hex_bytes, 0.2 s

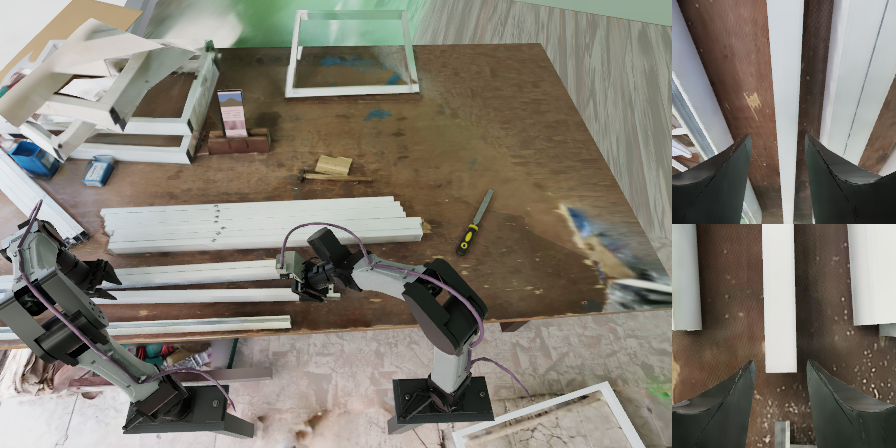R -83 937 376, -73 68 -1, 0 2 100, 36. L -555 891 361, 1 100 -1, -1 1 100, 37. Camera 978, 1 85 53, 100 -1 0

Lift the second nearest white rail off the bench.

7FA8017F38008008009418008008008008008008EF
